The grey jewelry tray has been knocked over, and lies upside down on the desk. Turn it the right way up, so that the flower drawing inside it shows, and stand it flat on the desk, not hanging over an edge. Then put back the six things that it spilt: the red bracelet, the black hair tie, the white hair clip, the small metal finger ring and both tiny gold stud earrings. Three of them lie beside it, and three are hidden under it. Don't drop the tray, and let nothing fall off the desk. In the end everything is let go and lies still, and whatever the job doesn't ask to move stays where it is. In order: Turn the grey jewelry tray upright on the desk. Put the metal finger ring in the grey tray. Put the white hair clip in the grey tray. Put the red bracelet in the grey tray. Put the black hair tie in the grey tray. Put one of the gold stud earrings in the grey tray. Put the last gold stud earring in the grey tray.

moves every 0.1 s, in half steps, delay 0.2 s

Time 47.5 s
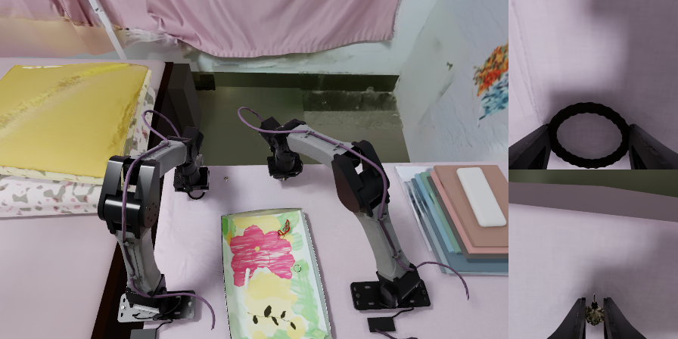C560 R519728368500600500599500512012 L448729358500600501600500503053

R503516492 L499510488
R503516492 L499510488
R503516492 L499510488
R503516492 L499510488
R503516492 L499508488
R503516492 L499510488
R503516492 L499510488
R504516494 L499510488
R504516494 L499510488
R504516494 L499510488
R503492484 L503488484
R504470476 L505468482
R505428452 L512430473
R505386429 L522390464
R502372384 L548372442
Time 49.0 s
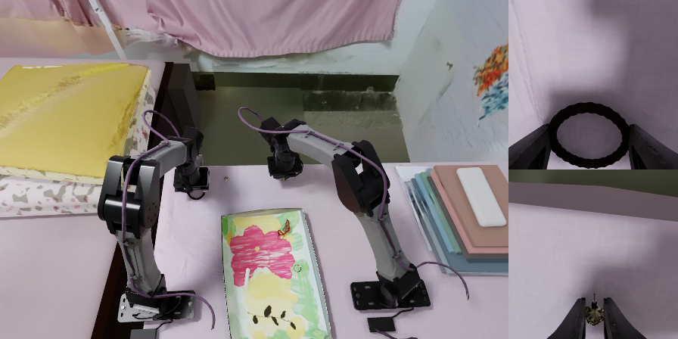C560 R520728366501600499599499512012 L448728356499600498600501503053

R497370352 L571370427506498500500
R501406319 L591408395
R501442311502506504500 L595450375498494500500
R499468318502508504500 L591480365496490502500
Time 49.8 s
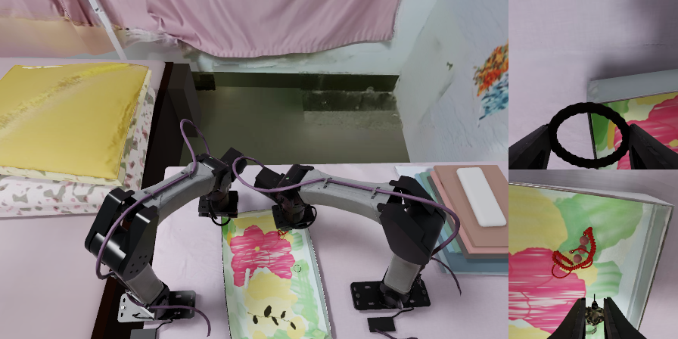C560 R522713313506600497598495518012 L475712324497600497600502496053

R490500332503518510500 L591516395504482496500
R495536376503520508500 L565544431504482496500
R492562422501520510500 L543568463504482494500
R488564471501520512500 L522568492504482496500
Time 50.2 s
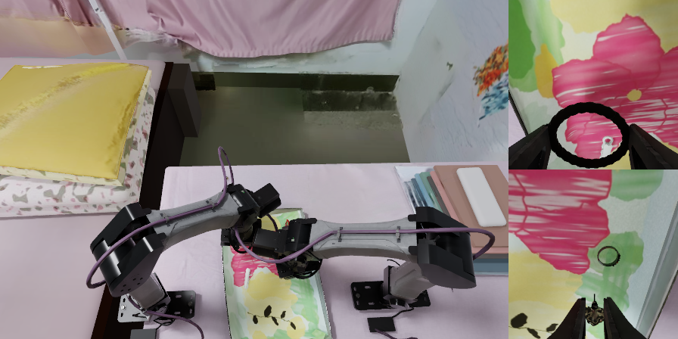C560 R522716284506600499598495521012 L490715306497600498600503495053

R479554491501516512500 L516554505504486494500
R472526496501510512500 L523520512505492490500
R474504496501506512500 L523502510505496490500
R480492497501504508500 L517494509505496492500
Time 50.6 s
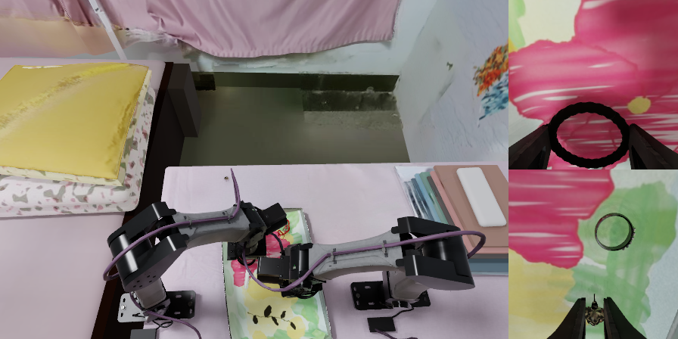C560 R523727281505600499599496513012 L490727304496600497600504502053

R482492497501502508500 L515494507504496494500
R484492497501502508500 L515494507504498494500
R484492497501502508500 L515494507504498494500
R484492497500500506500 L515494507504498494500
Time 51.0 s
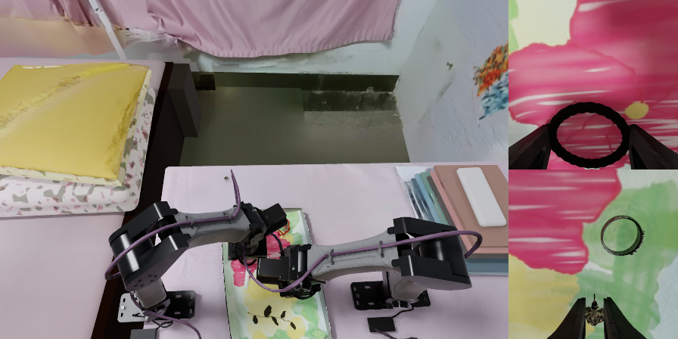C560 R523727281504600499599496512012 L490727304496600497600504503053

R486492497498500506500 L515494507504498494500
R486492497498500506500 L513494507504500494500
R488492499498500506500 L513494507504500494500
R500492500 L513494507504500496500
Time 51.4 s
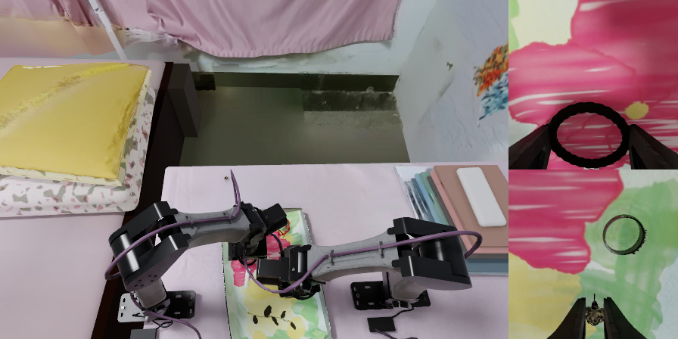C560 R521727281501600499599499511012 L490727304496600497600504504053

R504492500 L496494496
R506494502 L489494493
R506494502 L488494495
R508496501 L488494495
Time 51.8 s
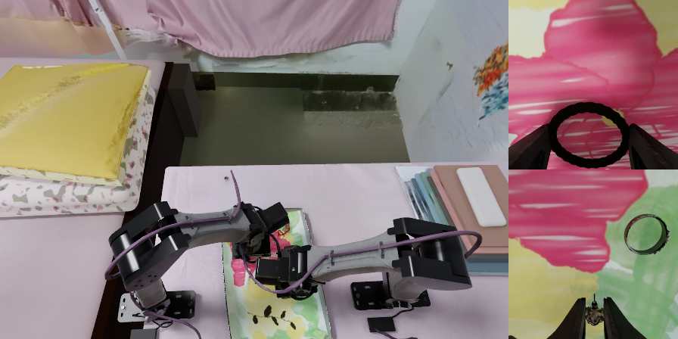C560 R520727280500600499599501511012 L493727305501600500600499504053

R508496501 L492494497
R504498502 L496496500
L498496502
hold
